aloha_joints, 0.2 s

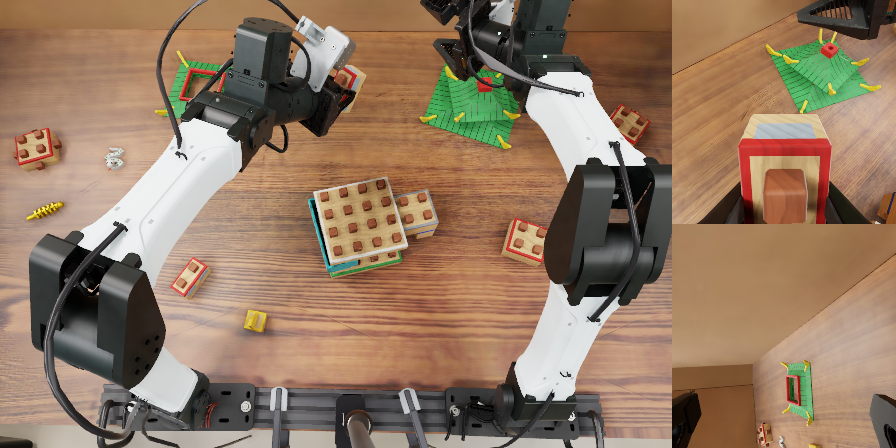R joints 2 119 96 -5 -41 60, 573 -128 223, 66 67 -35, -11 -38 -92, 81. L joints -21 99 80 -19 22 9, 440 20 230, 56 -60 -57, -68 -73 10, 31. Camera -7 14 837, 36 2 -93, 2 -100 -1
[-0.367, 1.722, 1.389, -0.329, 0.381, 0.165, 0.32, 0.035, 2.081, 1.671, -0.080, -0.708, 1.045, 0.86]

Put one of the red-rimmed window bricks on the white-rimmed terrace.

[-0.414, 1.765, 1.472, -0.461, 0.286, 0.218, 0.00, -0.003, 2.111, 1.723, -0.171, -0.632, 0.949, 0.87]
